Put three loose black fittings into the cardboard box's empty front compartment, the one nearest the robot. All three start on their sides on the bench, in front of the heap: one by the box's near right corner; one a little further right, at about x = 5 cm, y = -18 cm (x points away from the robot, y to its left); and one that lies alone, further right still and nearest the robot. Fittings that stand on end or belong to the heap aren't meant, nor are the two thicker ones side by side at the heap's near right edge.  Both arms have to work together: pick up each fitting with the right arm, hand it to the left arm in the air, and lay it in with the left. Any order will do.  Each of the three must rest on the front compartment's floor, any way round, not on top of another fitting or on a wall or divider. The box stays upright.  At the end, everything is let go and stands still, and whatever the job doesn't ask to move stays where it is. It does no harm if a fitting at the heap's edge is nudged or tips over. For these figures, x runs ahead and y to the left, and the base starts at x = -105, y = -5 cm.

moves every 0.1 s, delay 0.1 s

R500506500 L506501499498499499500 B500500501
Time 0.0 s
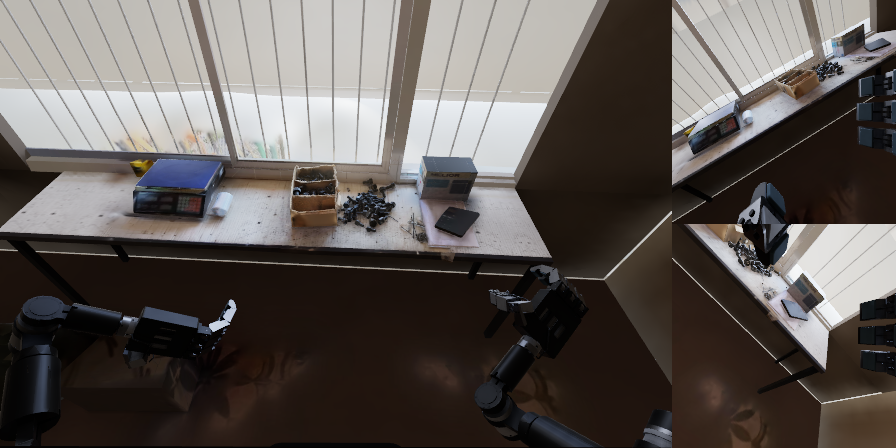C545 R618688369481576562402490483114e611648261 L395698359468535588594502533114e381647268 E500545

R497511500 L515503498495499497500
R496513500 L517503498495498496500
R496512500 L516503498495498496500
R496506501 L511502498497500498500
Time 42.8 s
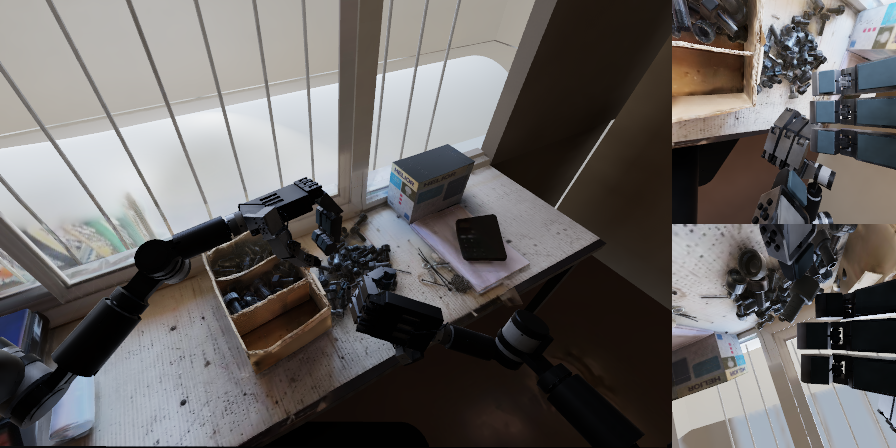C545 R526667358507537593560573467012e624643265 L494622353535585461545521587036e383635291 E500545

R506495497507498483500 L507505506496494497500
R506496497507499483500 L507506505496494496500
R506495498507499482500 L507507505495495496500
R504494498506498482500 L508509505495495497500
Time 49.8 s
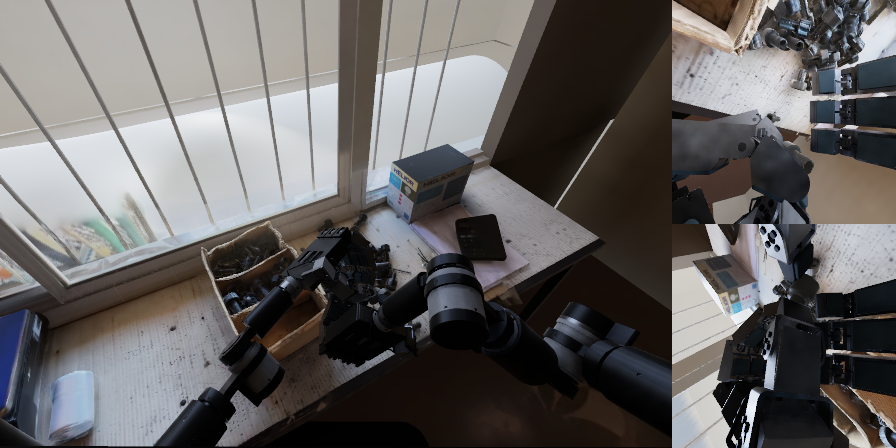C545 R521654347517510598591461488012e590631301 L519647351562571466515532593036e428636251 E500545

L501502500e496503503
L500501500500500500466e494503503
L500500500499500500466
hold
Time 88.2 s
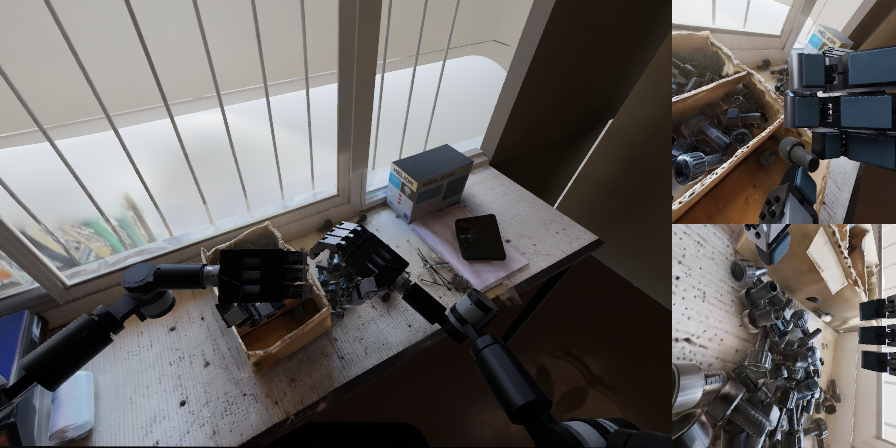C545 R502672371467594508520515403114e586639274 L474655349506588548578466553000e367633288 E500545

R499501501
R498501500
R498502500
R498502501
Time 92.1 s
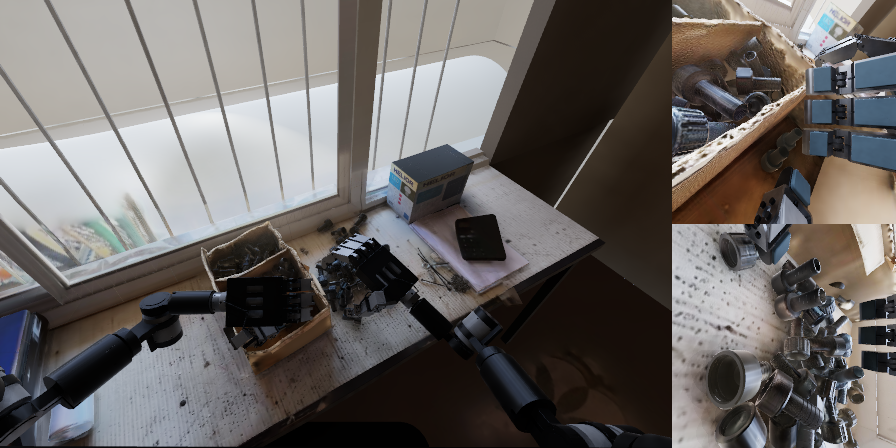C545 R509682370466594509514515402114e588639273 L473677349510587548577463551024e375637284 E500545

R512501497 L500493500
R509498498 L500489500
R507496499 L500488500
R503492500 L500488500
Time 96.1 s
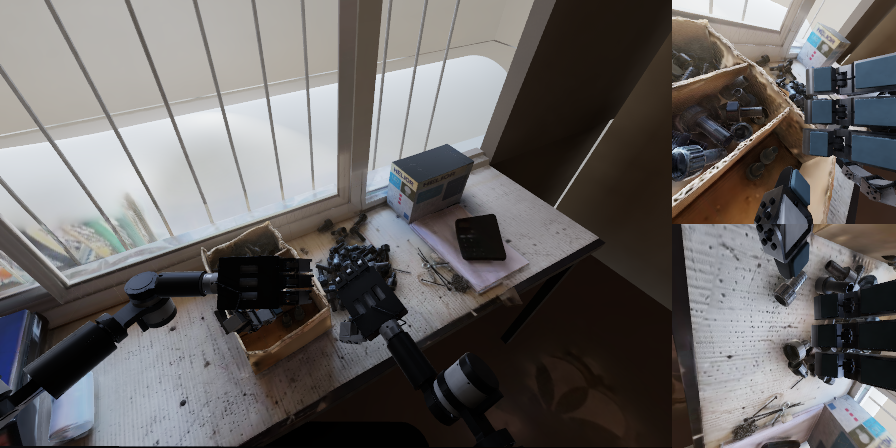C545 R517679353529594519486524404036e579635234 L473659349511587548577462551024e369634285 E500545

R498500499e504502501
Re505504502
hold
hold
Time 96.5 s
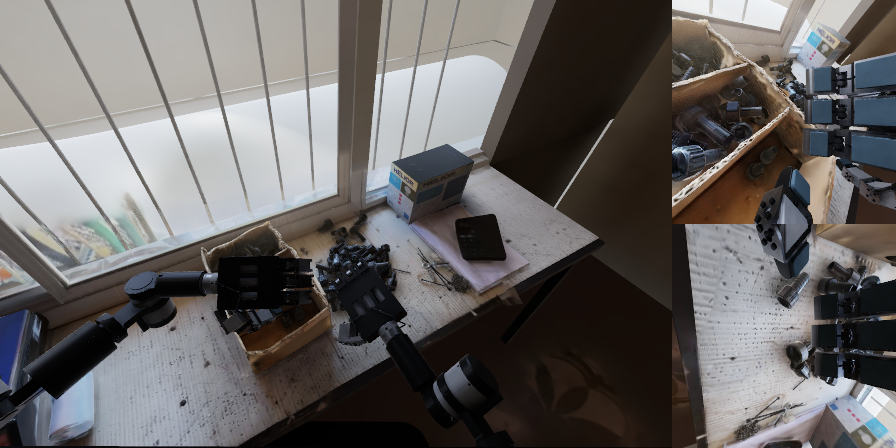C545 R516679352529594518486523404036e578635234 L473659349511587548577462551024e369634285 E500545

hold
hold
hold
hold
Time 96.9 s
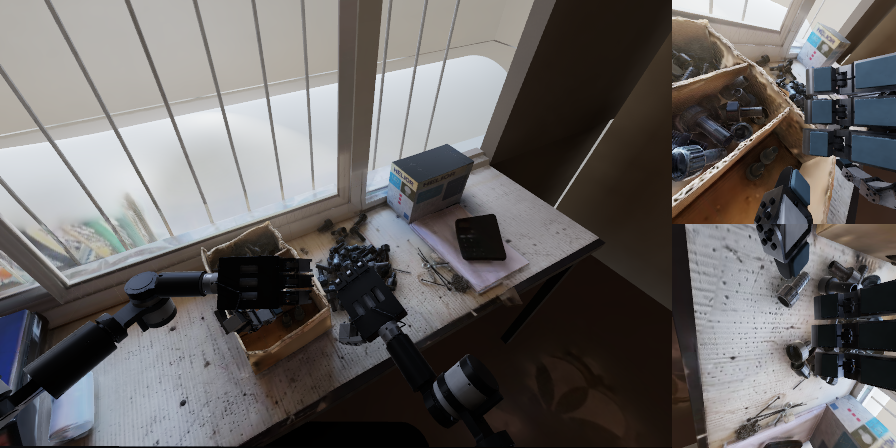C545 R516679352529594518486523404036e578635234 L473659349511587548577462551024e369634285 E500545

hold
R503506502500499500500 L502495502497499498500
R505511504500497500500 L503490504493498497500
R506512504501497500500 L504488506493498496500
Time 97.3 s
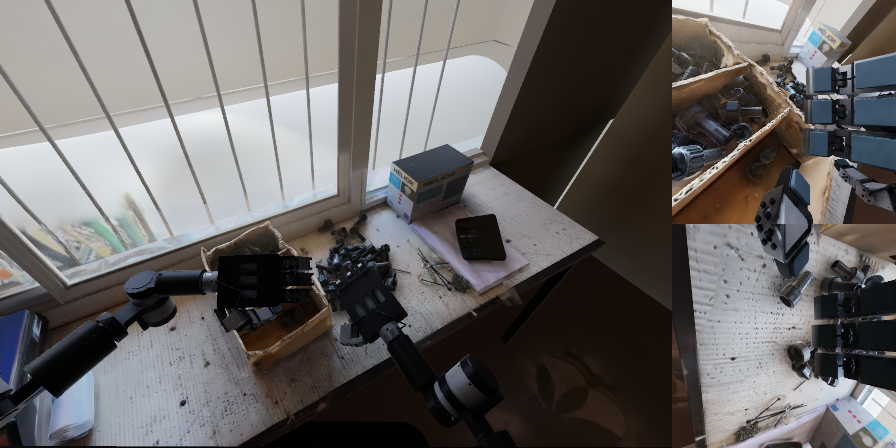C545 R517681353529594518487523403036e580636235 L473658349511589545576463553024e369634286 E500545

R507511505501497499500 L504488506493498496500
R504512503e508505507 L504488505493498496500
R503513503 L504487505493498495500
R501511501 L504488505493498495509
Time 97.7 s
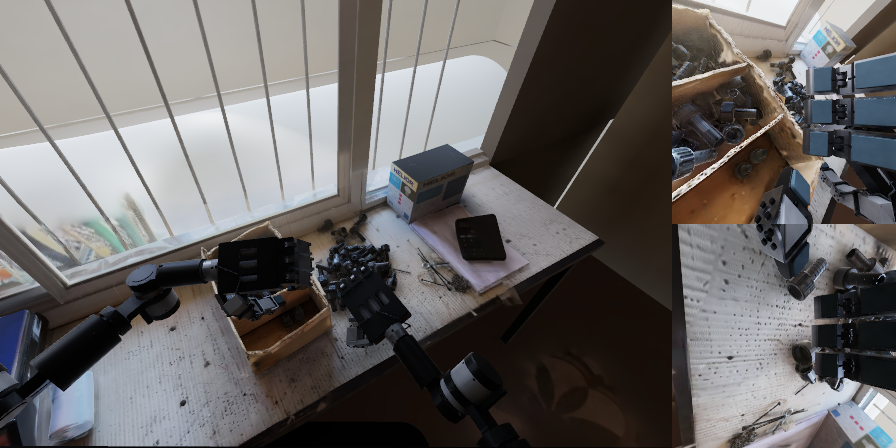C545 R520687354530593520491524403036e583638237 L475653351515592535573465559024e371634288 E500545

R500509500 L504488506493498496509
R499505500 L502493503496499498500
R500503501 L502493503496499498500
R501504501e505503503 L503490504493498496500
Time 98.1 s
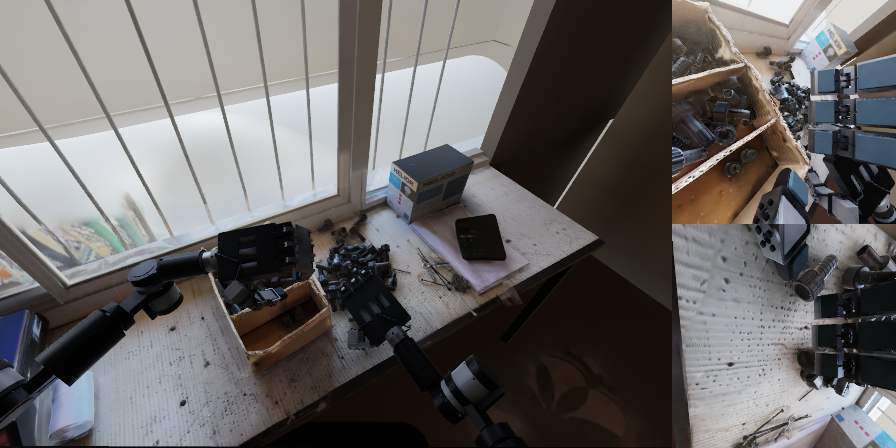C545 R520689355529594520491524403036e581637238 L476649353519594529570466564032e372634289 E500545

R501503500e506503503 L504488506493498496500
R501502500 L504488506493498496500
L502493504497498497500
R501501500500500500475 L502493503496499497500
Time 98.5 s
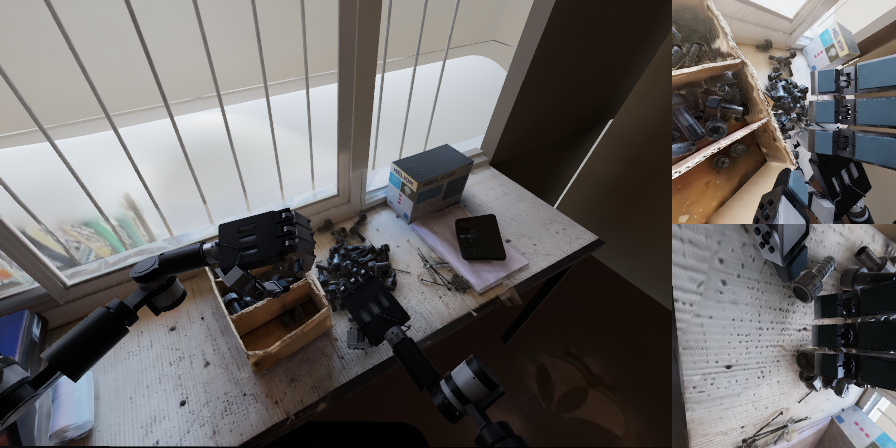C545 R519689355527594520491524403036e582638239 L478644355524595519566470569032e374634290 E500545

R501501500500500500475 L504489504493499496500
L504488505493498496500
L504488505493498496500
L502494503496499498500
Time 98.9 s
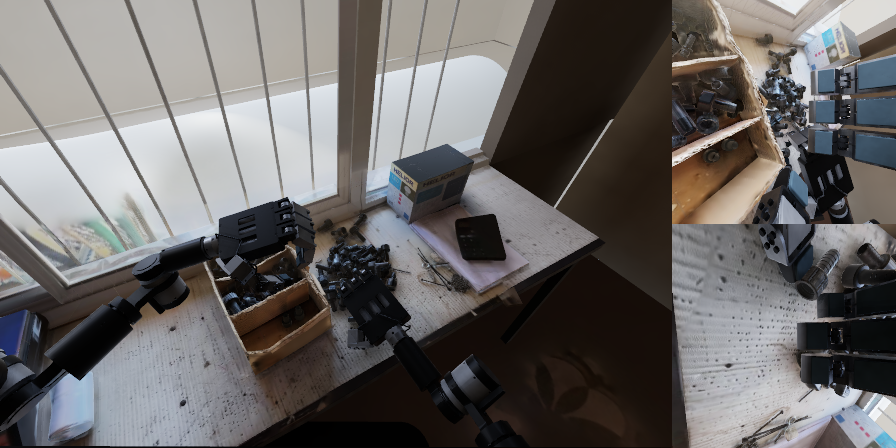C545 R519690355528594520490524403012e582638239 L479639357529595510562473573032e375634291 E500545

R500498500 L502494503497499498500
R500496500 L503491504495498497500
R500497500e508504502 L502493503496498498500
R500493500e511505502 L502492503495499497500
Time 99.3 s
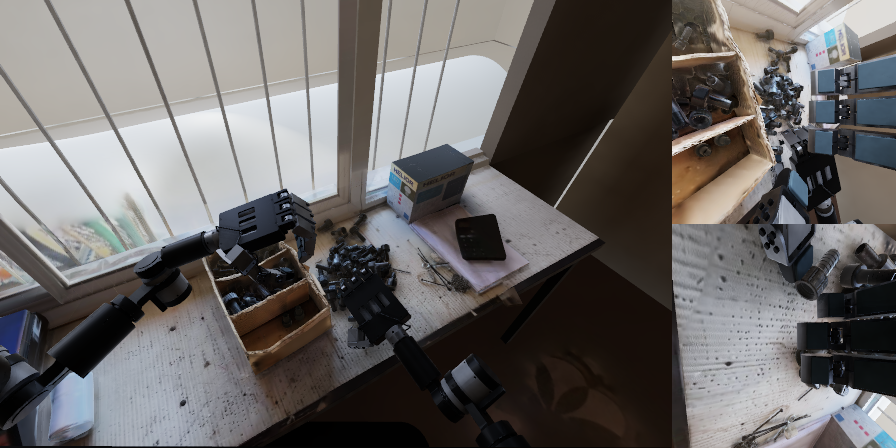C545 R519689355528594520491524403012e583638239 L480636358532595504560476577032e377634292 E500545

R500488500 L504489505493498496500
R501486500 L504488506493498496500
R501487501 L504488505493498496500
R501493501 L502493503496499497500
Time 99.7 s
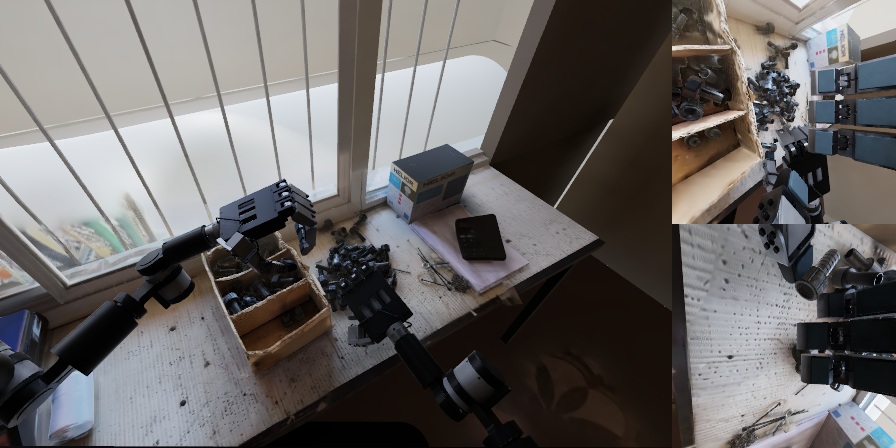C545 R519684354528594520491523403012e589640240 L481632360537593496557481580032e378634292 E500545

R501493501 L502495502497499498500
R500489500 L503493503495499498500
R501492501 L501496502497499498500
R501497501
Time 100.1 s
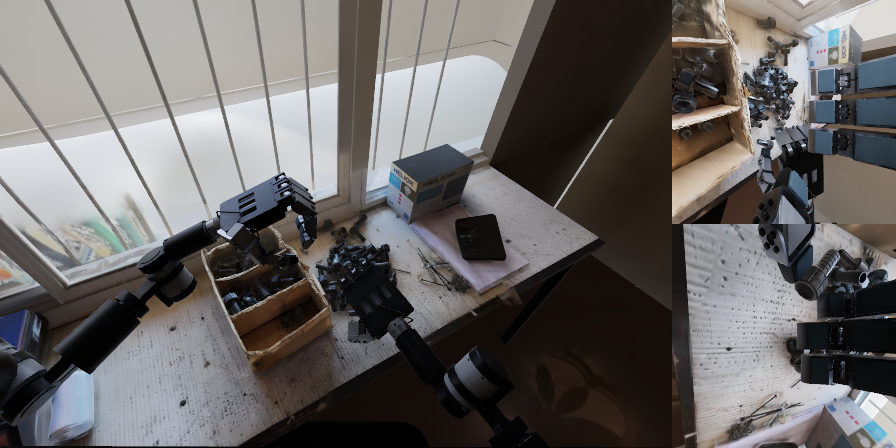C545 R520680355528594520491523403011e594642243 L482628362541591491555484582032e379634293 E500545

R500498500
R500498500
hold
hold
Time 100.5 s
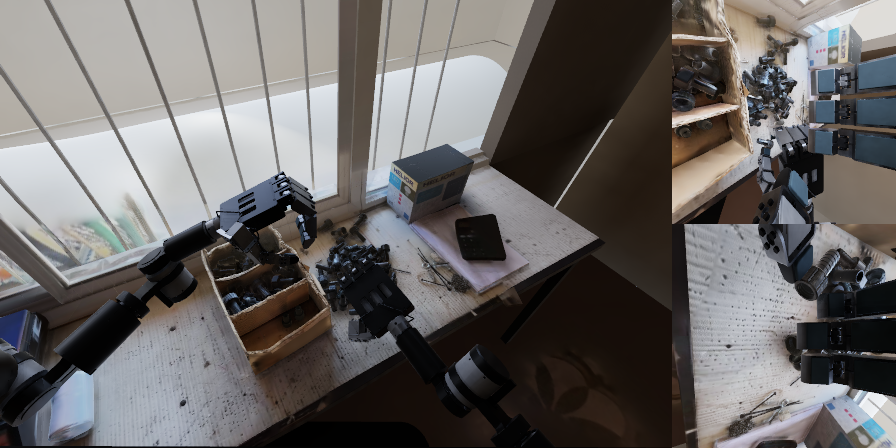C545 R520679355529594520491523403011e596643244 L482628362541590490554484582032e379634292 E500545

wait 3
R500494502502502500500 L503498504495499497500
R500489504505504501500 L506495508489497494500
R499488503505504502500 L507494509487496493500
R498489501504504502500e466483481 L507494509488497493500
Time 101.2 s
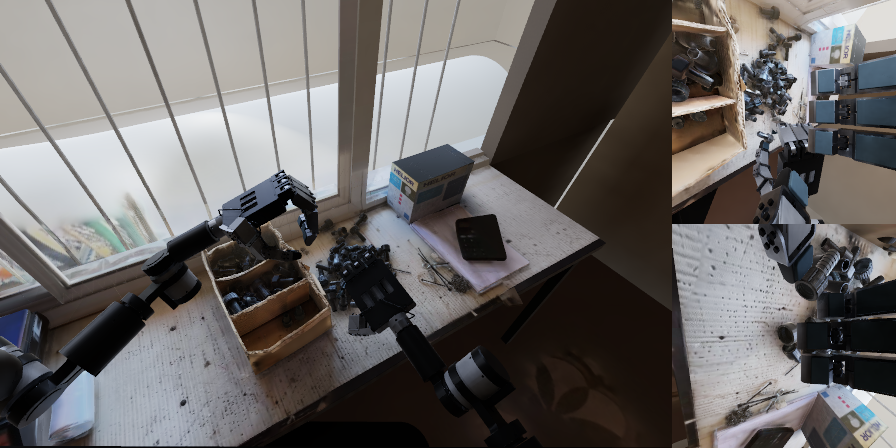C545 R521676357529593524488528405012e587640239 L484627363546588484552488585032e381635292 E500545

R499493501502503501500 L504497505494498496500
R499493501502503502500 L504496505493498496500
R500489504504504501500 L506494508489497494500
R498488503504504502500 L507495509488497493500e518505494
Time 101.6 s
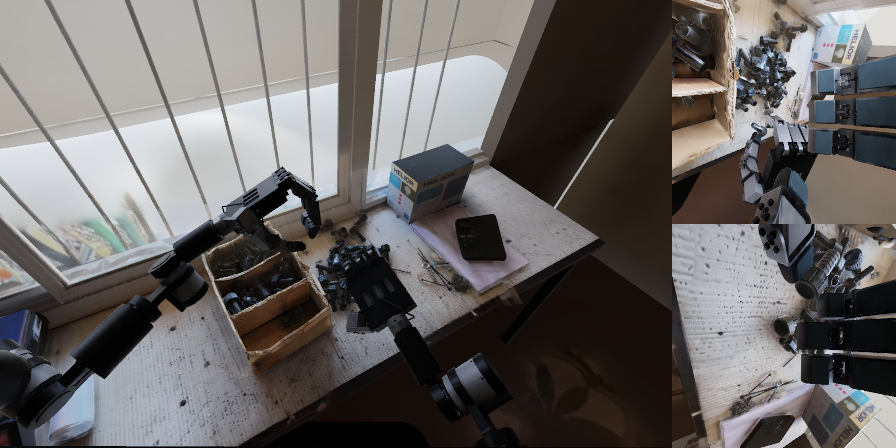C545 R521671358530591528481534408012e576633233 L486624367555579473547498588032e386636291 E500545

R498488503505505502500 L507495509487497493500e519505494
R499493502503503501500e498499500 L504498505493498497500
R498492502502502502500e504503501 L504499505494498496500
R502490504504504502500 L505498508489497494500
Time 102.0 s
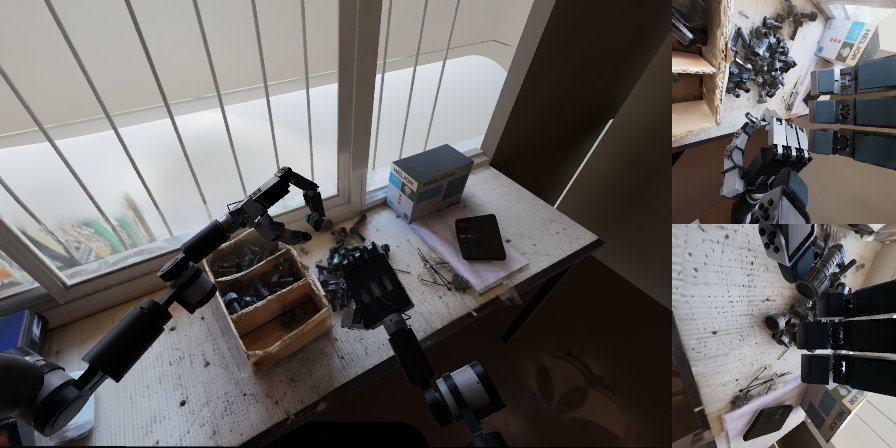C545 R520667359530590531476539411012e569629231 L489622370562569463544507589032e392637289 E500545

R500488504505505502500 L507498508487496493500
R499488504505505502500 L507499508488496493500
R499493502502502501500e504504502 L504500504493498496500
R499492503502502501500e507507503 L504501505493498496500
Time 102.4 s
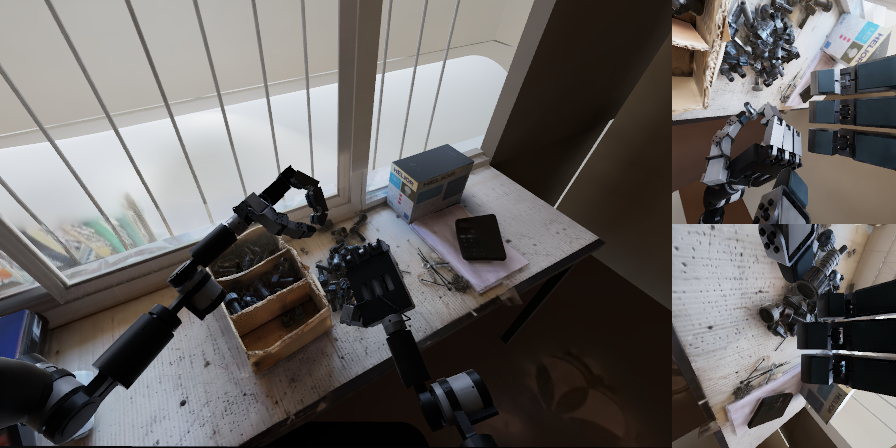C545 R521662361530589535470544415012e565626231 L491622373570556456541518589032e396638287 E500545

R501490505504504501500 L506500508489497494500e518502494
R500488505505505502500 L506500509487497493500e519502493
R499487504505505502500 L507502509488497493500
R499487504505504502500e500503505 L507503508488497493500
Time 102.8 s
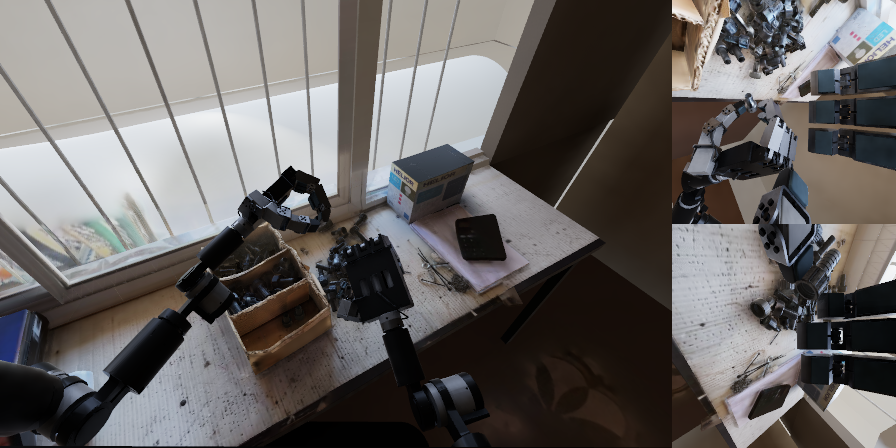C545 R521658363532587539465549420012e564626232 L493621376576542451540529587032e402639285 E500545

R500487504505504501500e503506506 L507503508487497493500
R501494503503503501500 L504502505493498496500
R500493503503503501500 L504502505493498496500
R500489504504504501500 L506503507489497494500
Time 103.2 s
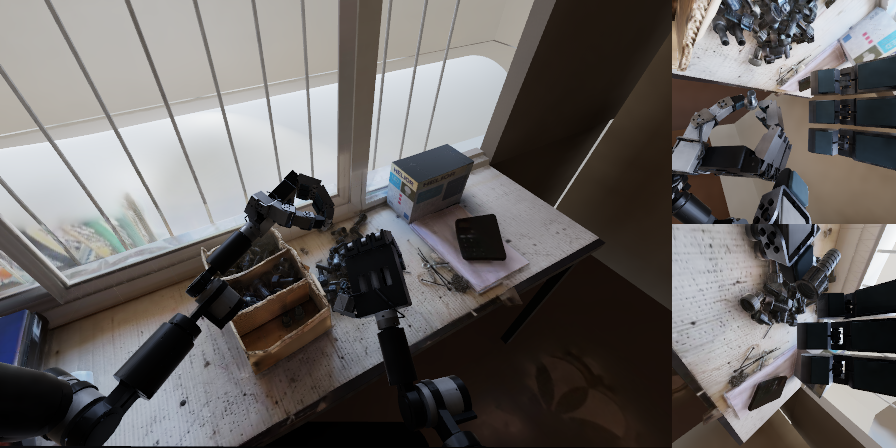C545 R521654364533584542460553425012e564627234 L496622379581527449540539583033e407639283 E500545

R499487505505504502500e501505508 L506505509488496494500
R500487505505504502500e504507510 L507506508487496493500
R501494503503503501500 L504504505493498496500
R500493503503503501500 L504504505493498496500
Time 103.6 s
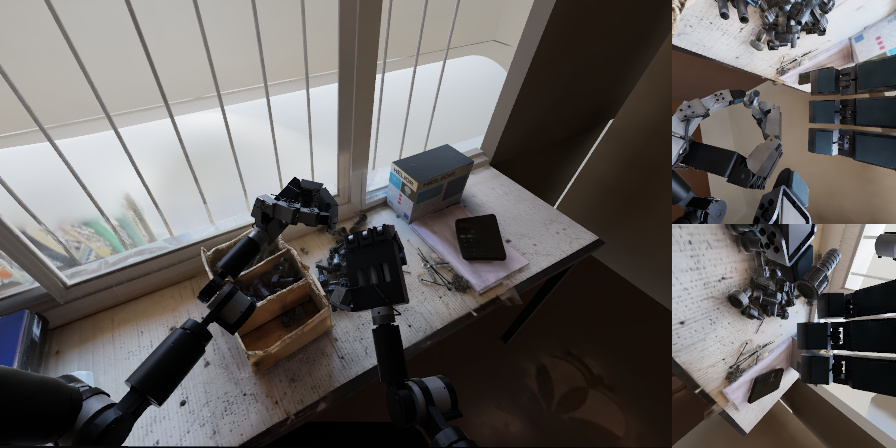C545 R521649366534582546454557432012e563627237 L498624382586511449540549578033e413638281 E500545

R500489504504504501500 L505505507489497493500
R500493503503502501500e506507508 L504504504493498496500
R500494502503502501500e508509509 L504503504494499497500
R502492504503504501500 L505504507491498495500
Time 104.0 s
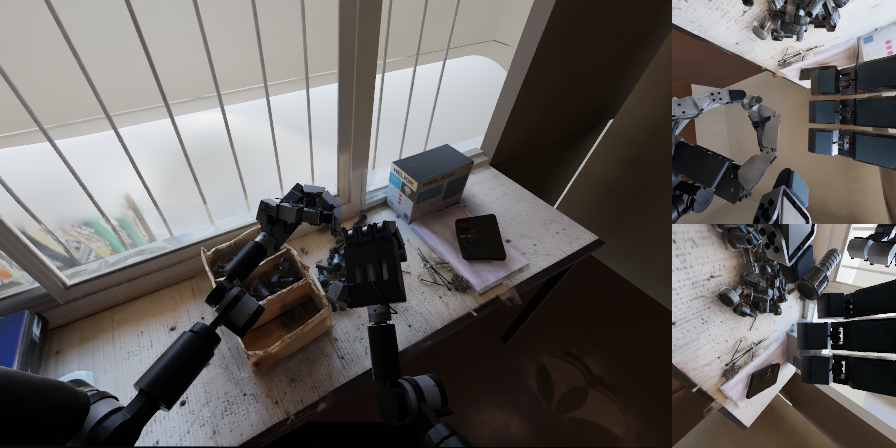C545 R521645367535580548451560437012e562628240 L500626384587499452541555573033e417637279 E500545

R501492504503503501500 L504505506492498496500e514497496
R499492502503502501500e503505509 L504503503495498497500e513498495
R500493502503503500500e504506510 L506505500496499499500
R500494504503502501500 L505503500495499497500
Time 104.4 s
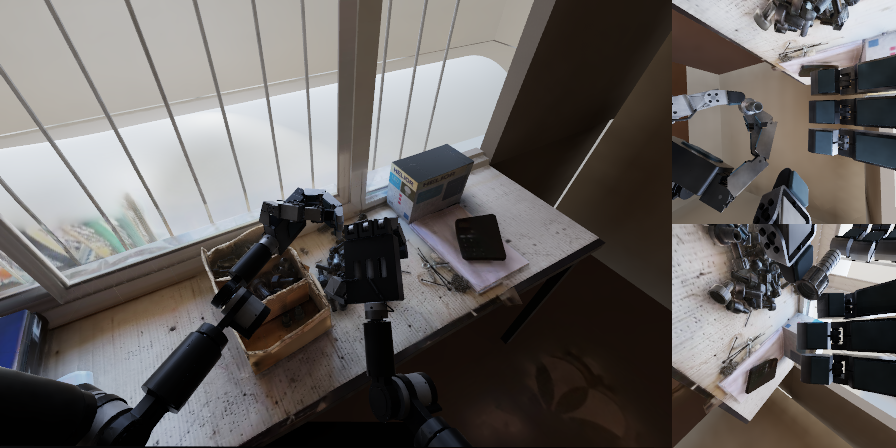C545 R521642368536579550448562441012e563629243 L501627387589490455542559569033e421637279 E500545

R500495503 L503502501497499498500
R500495502502502500500 L504501499
R500495502502503500500 L504502498
R501495502502502501500e505506510 L504502498
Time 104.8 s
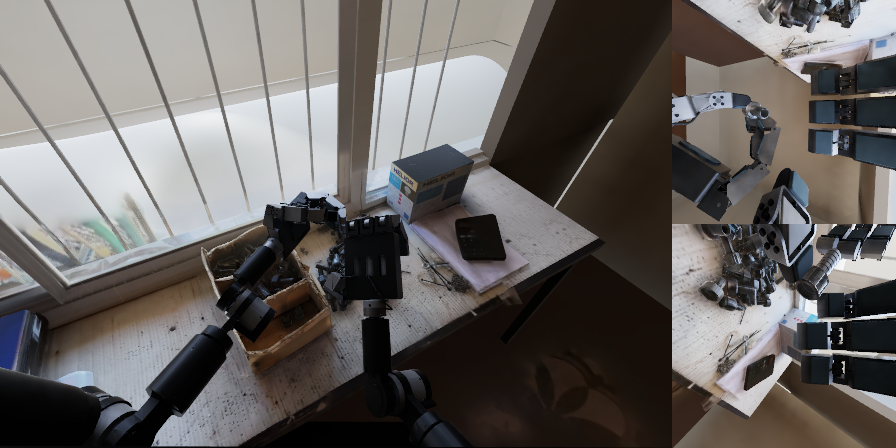C545 R522639369538577552446564445012e562629246 L503628386589485456543561566033e423636277 E500545

R500496501502501501500e507508510 L504502498499500499500
R501497502502501501500 L503501498
R500497502 L502501498
R500498502501501500500 L502501498
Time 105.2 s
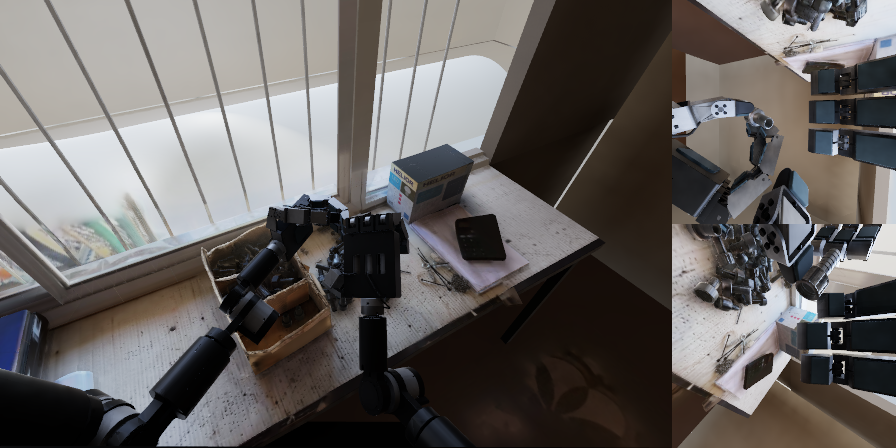C545 R521637370538576553444564448012e563630249 L505629386588484456544562565033e425636277 E500545

R500498501 L503501498
R500497501501501500500e504504508 L503501498
R500498501501502500500e505505509 L502501499
R501498501 L502501499
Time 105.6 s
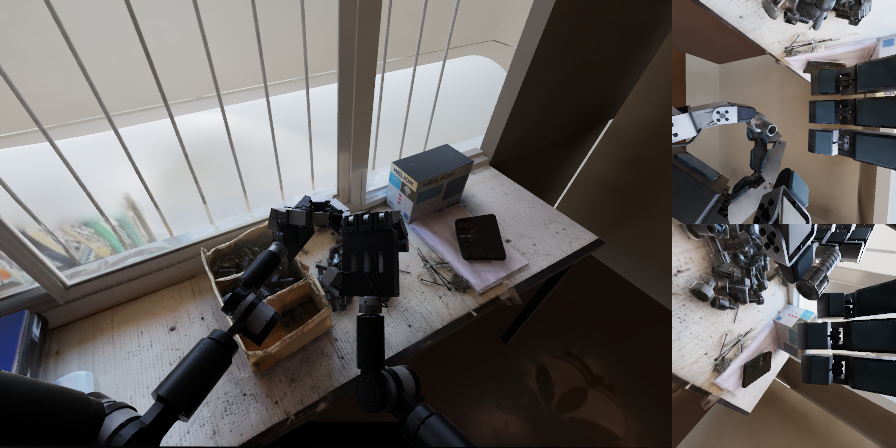C545 R521636370539575553443565450012e563631251 L506629385588483456544562565033e426635276 E500545

R500498501501501500500 L502501498
R500498501 L502501498
R500498501501500500500
R500498501501501501500e504504507 L501501499
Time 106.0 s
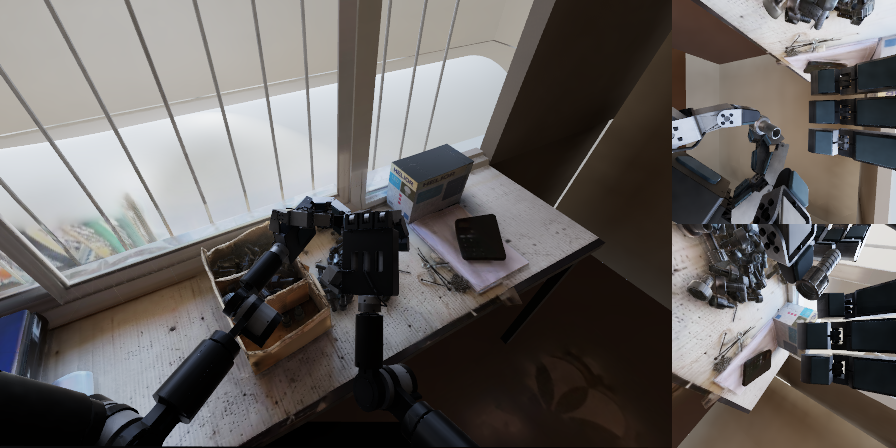C545 R521635371540575553442566452012e564631253 L507629384588483456544561565033e427635275 E500545

R501498501e504504509 L502501498
R501499502 L502501499
R500498501501501500500 L501500499
R500498501 L502500499
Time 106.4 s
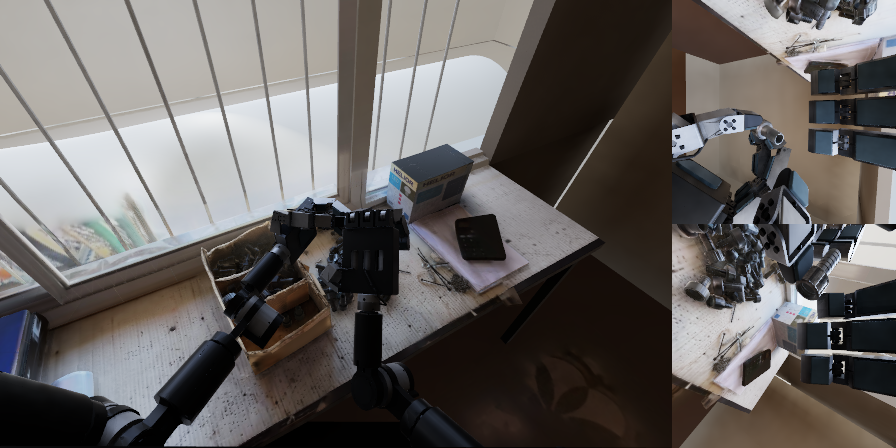C545 R521634371540574554441566453012e565632255 L507630384588483456544562565033e428635274 E500545

R500498501 L502501498
R500499500501501500500 L501501499
Re503503506
Re504503504
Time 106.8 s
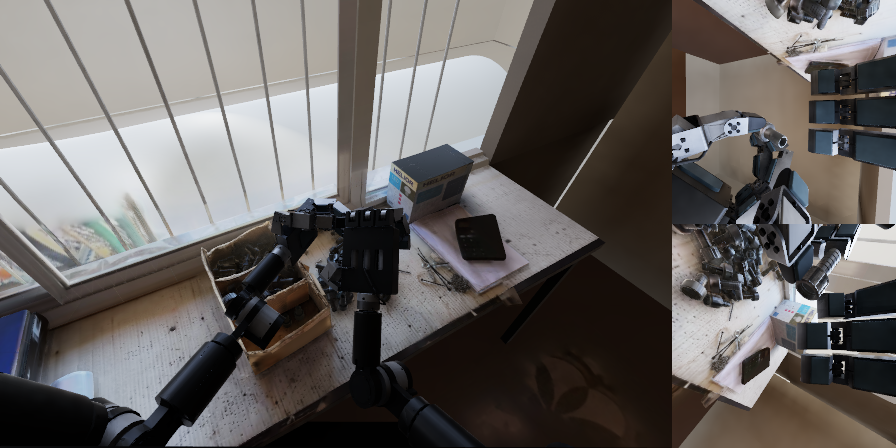C545 R521633371540574554440566454012e564632256 L508630383588483456544562565033e428635274 E500545

hold
hold
hold
hold
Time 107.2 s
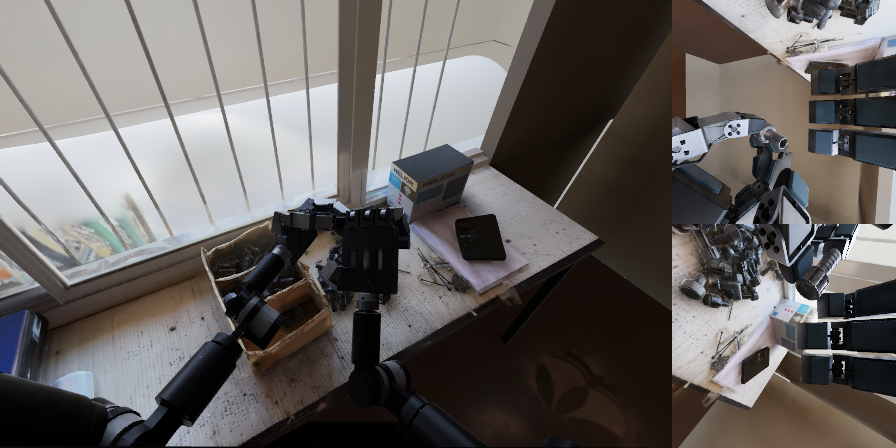C545 R521633371541573554440566455012e565632257 L508630383588483456544562565033e428635274 E500545

hold
hold
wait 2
L504502497498501499500
L507503495497502498500
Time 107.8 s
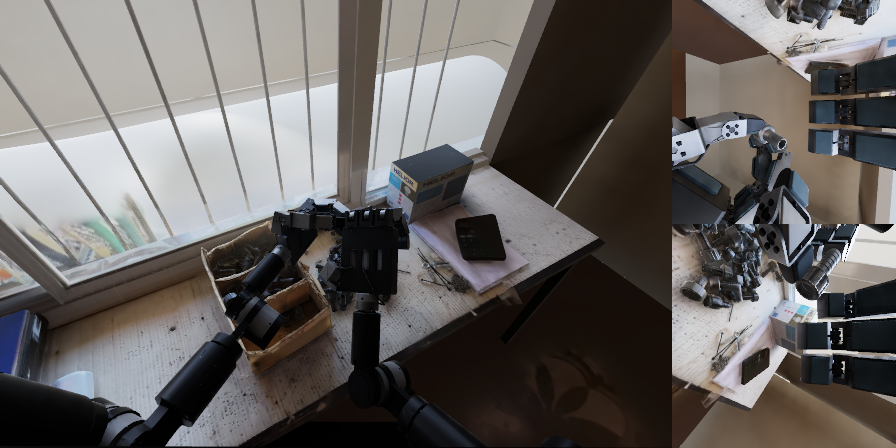C545 R521633371540574554440566455012e565632257 L508630383588483456544562565033e428635274 E500545

L507503496497503498500
L503502498498502498500
L503501498499501499500
L505502497498501499500
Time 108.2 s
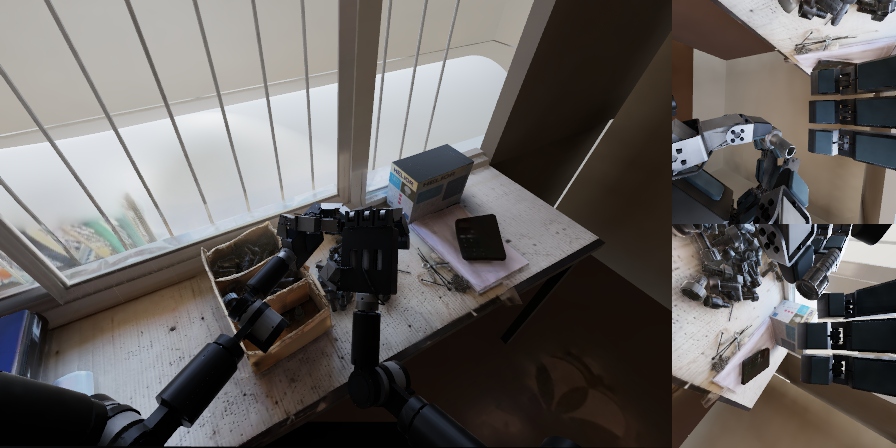C545 R521633371540574554440566455012e565632257 L511631381586480454548563561033e428635275 E500545

L505502497498502498500
L504502497
L502501498499501500500
L502500498
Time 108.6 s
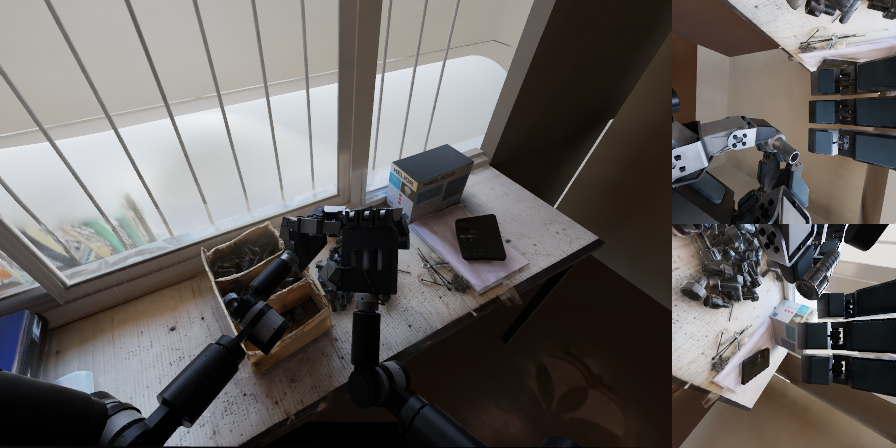C545 R521633371540574554440566455012e565632257 L513632380585477452550563559033e428635275 E500545

L503501498e506499496
L503501498e507498496
L504502497
L503501497
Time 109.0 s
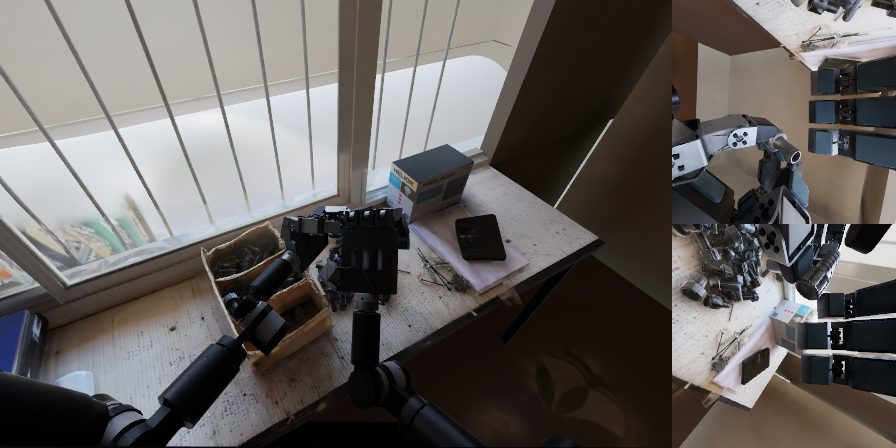C545 R521633371540574554440566455012e565632257 L513631379585476452550564558033e428634274 E500545

L502500498
L502500498
L502501498
L501501499
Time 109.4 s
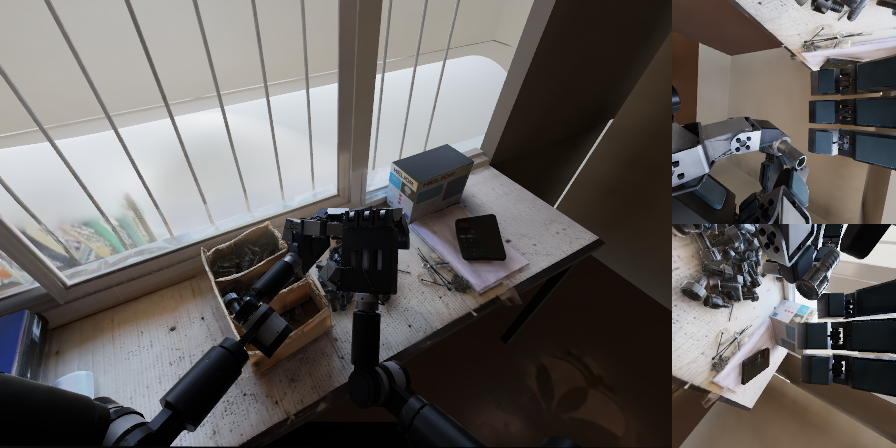C545 R521633371540574554440566455012e565632257 L514632378585476452551564558033e430634273 E500545

L501500499
L502501499
L502501498
L502500498
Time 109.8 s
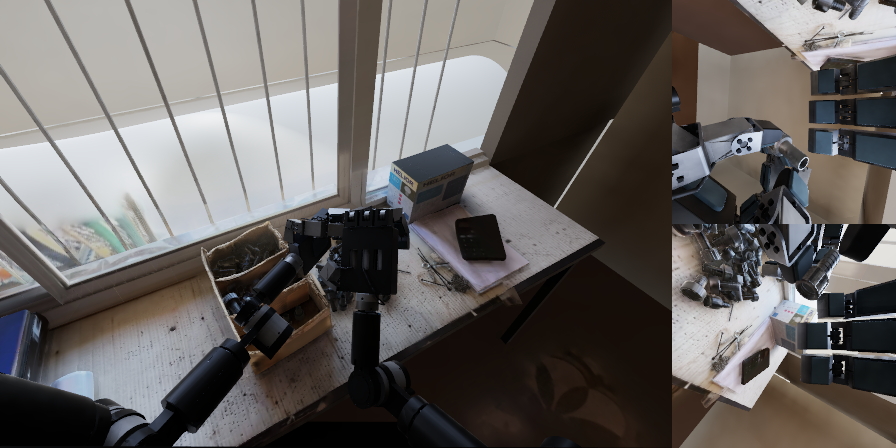C545 R521633371540574554440566455012e565632257 L515632378585476452551564558033e430634273 E500545

L502501498
L502501499
L502500499
L501500498
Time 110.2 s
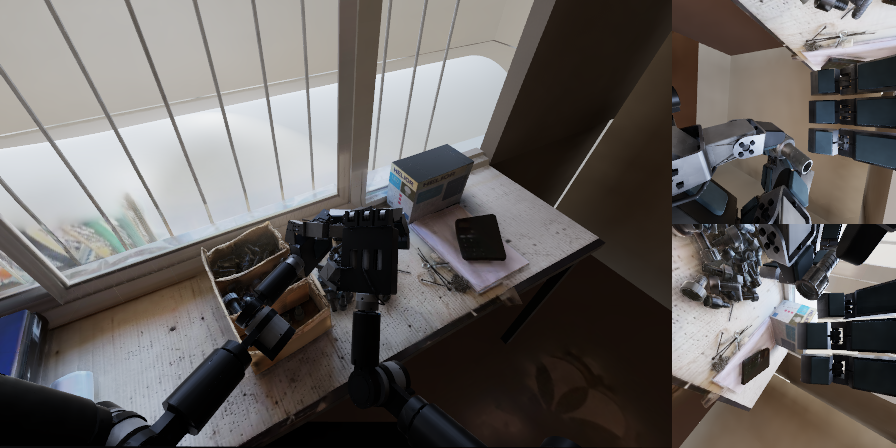C545 R521633371540574554440566455012e565632257 L516632377585476452551564558033e431634272 E500545

hold
hold
hold
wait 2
L501501499500500499469
